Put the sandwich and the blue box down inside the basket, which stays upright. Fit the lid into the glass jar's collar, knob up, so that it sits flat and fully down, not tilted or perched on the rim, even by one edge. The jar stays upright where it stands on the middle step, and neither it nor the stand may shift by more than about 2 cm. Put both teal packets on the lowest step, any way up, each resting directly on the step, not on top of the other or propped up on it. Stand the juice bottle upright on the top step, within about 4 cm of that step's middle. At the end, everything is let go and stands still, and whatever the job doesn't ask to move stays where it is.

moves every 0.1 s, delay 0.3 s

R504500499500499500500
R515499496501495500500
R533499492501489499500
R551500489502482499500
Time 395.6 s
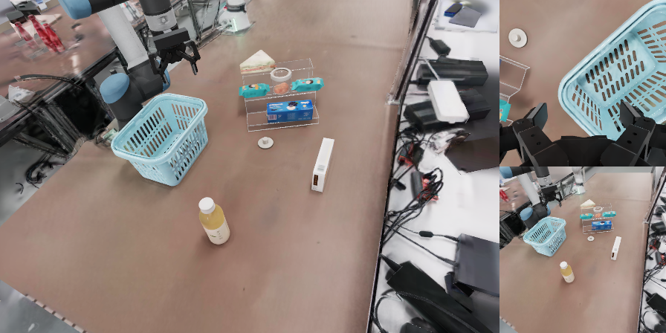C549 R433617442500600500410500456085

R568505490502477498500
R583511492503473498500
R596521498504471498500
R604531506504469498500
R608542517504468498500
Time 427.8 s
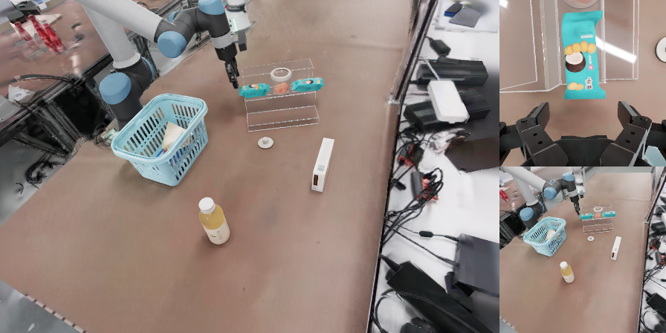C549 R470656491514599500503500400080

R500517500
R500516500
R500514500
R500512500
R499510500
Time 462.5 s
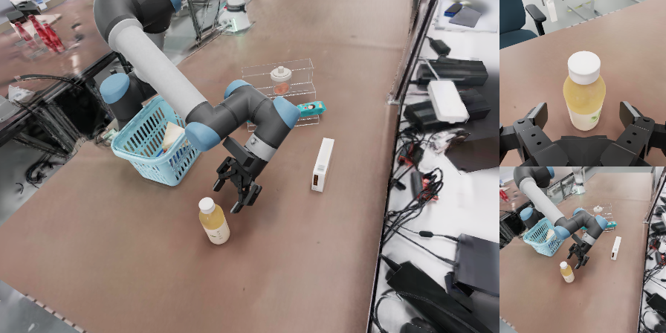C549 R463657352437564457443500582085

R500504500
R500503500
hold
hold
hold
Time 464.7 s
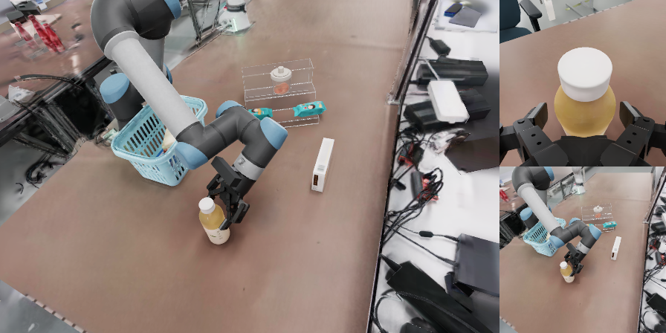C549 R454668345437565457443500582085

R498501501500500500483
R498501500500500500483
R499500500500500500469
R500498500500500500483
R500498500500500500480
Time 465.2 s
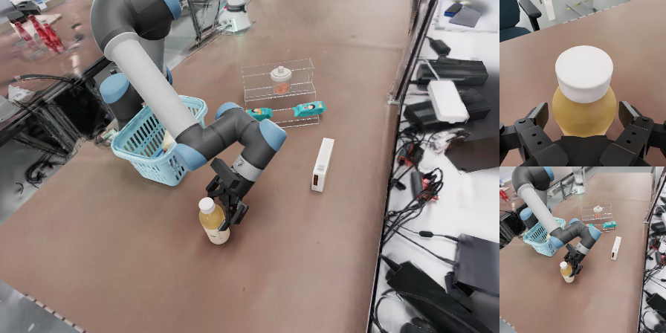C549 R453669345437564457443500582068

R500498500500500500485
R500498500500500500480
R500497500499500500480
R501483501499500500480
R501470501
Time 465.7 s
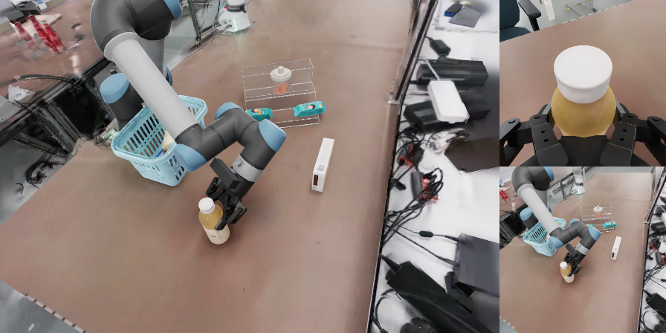C549 R453669345437564457443499582061

R504452508
R506444514
R508438519
R508438519
R508439519
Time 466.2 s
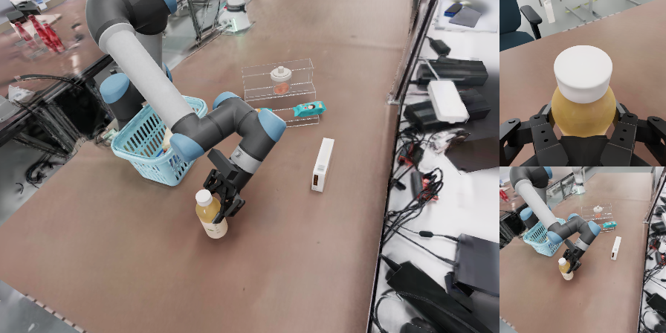C549 R454655348436564457443499582061

R508439519
R507450515
R506460512
R504478506
R502489503
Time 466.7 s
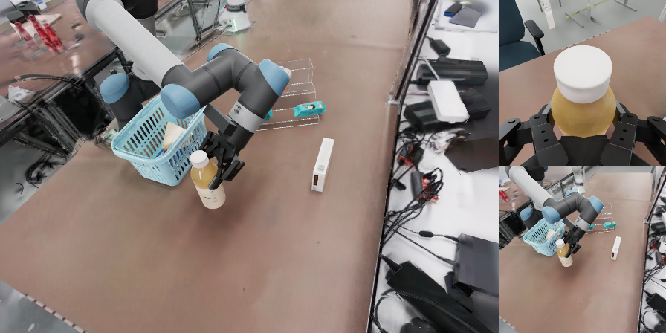C549 R456629356436564457443499582061

R501497501
R501498501
R501498500
R501498500
R501498500
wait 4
R506499505500498500490
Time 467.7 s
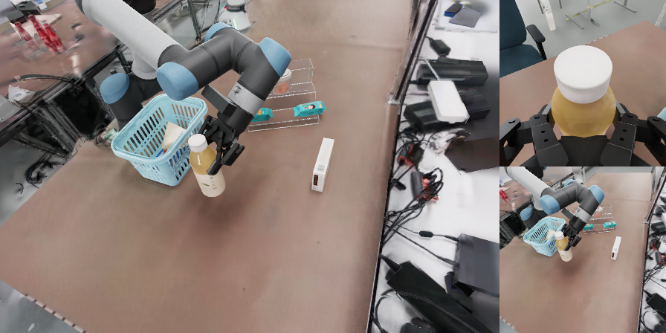C549 R457624358437564456443500582061

R522498519500494500490
R545496541500488500490
R566495565500481500490
R580493589500476500490
R586491611500472500490
R585490632500469500490
R552493590500479501490
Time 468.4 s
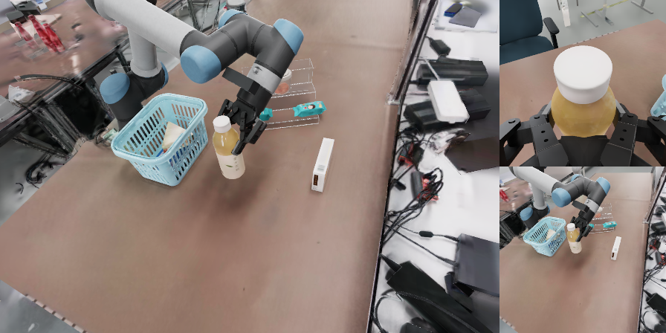C549 R474623374445564447431500572061

R545493599500478501490
R541492616500475501490
R537493605500477500490
R526492606500478500490
R517492615500477500490
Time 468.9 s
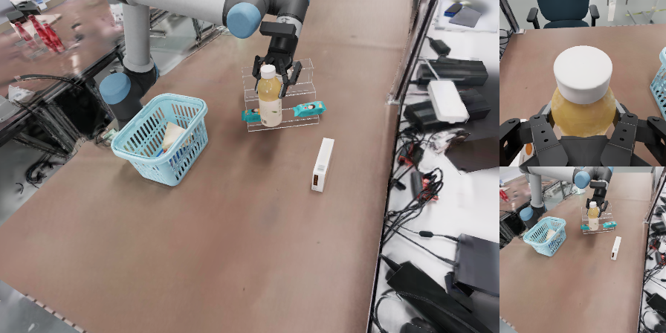C549 R505619430473564428406500535061

R514494604500479500490
R504494596500481500490
R498494594500481500490
R493493616500477501490
R489495587499482501490
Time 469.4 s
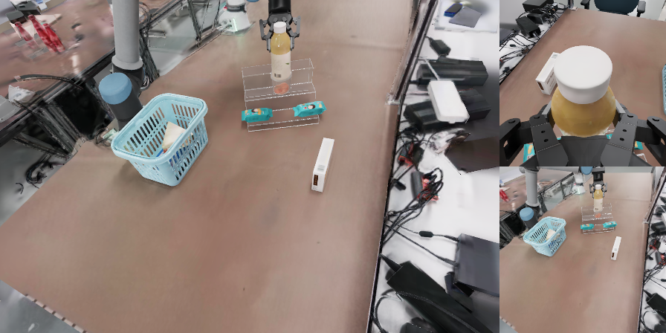C549 R512616473496565424400500505061

R491497553499489501490
R495499523499495500490
R499500505
hold
hold
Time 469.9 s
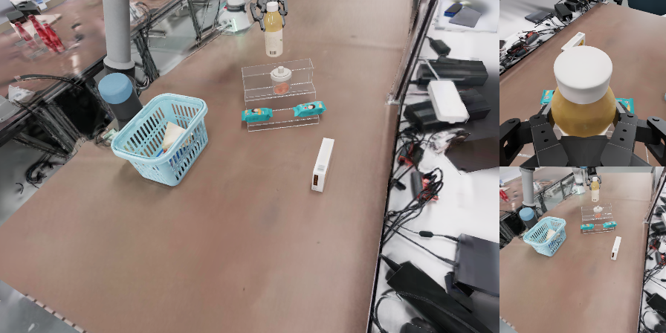C549 R508613510515564425402500480061

hold
R500506499
R500511500
R500515500
R500516500
R500517499
R500518499
R500519500
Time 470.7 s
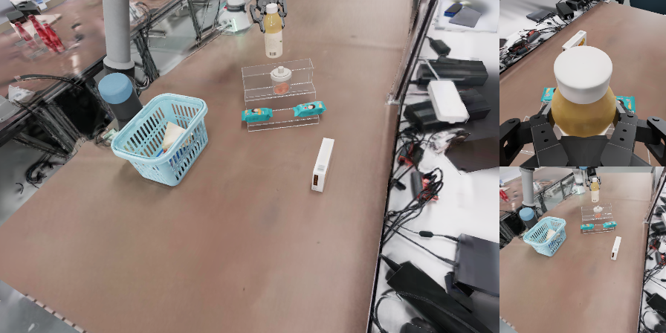C549 R508616510516564425402500480061

R501520500
R501519499
R500519499
R500517499
R500515499
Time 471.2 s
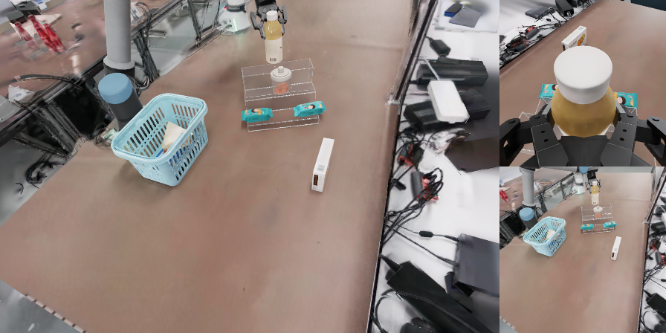C549 R508623510516564425402501480061

R501512499
R500511499
R500509499
R500508499
R500507499
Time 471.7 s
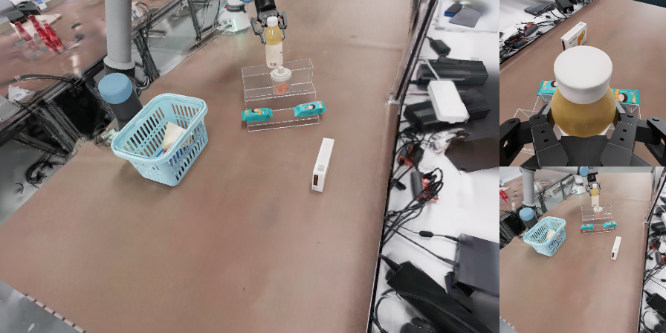C549 R508627510516564425402501480061

R500506499
R500505499500500501524
R500505499500500501524
R500505499500500501524
R500503500500500501515
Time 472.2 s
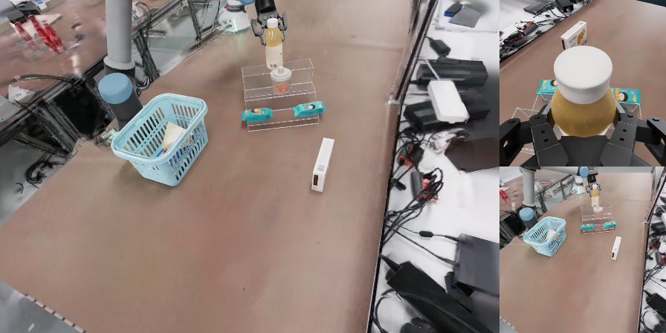C549 R508628510516564425402501480061

hold
R500501500
R498491508
R497482517
R495469530
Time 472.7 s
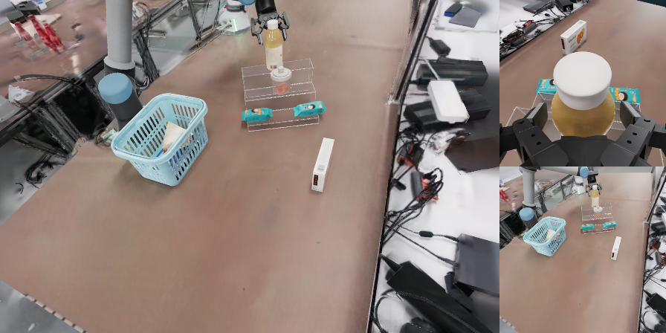C549 R508629510515564425402500480085

R494464536
R494467533
R495475526
R497487514
R499494507
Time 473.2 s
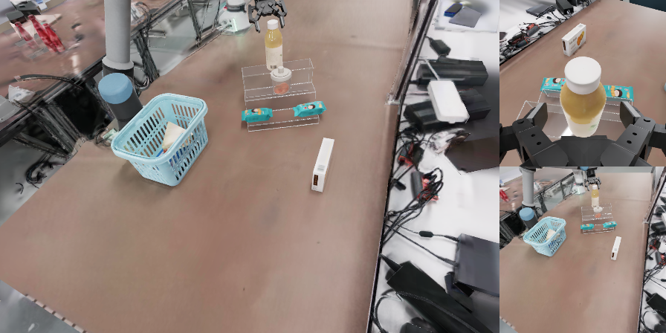C549 R506618520515564425402499480085

hold
hold
hold
hold
hold
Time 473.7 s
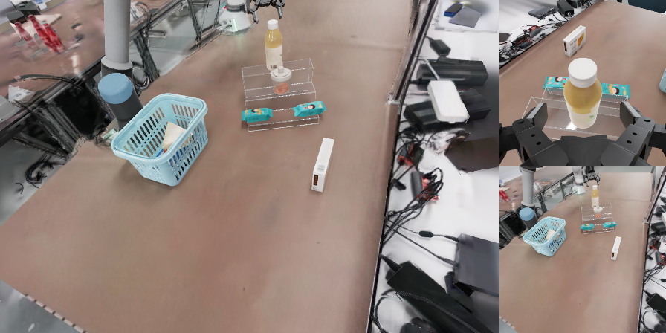C549 R505613524515564425402499480085

hold
hold
hold
hold
hold
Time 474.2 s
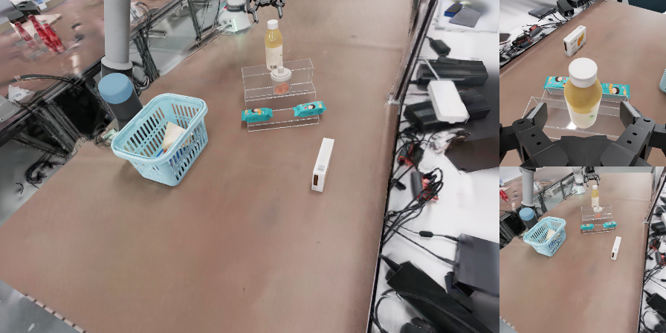C549 R505613524515564425402499480085

hold
hold
hold
hold
hold
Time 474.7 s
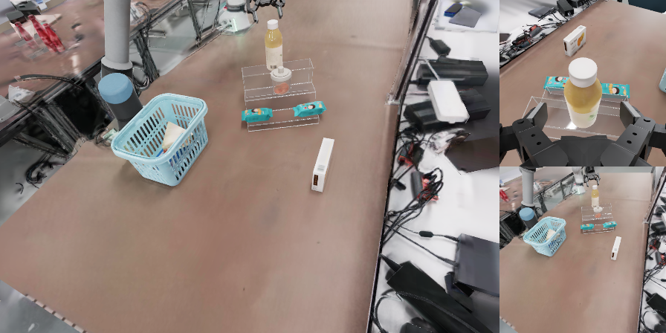C549 R505613524515564425402499480085

done
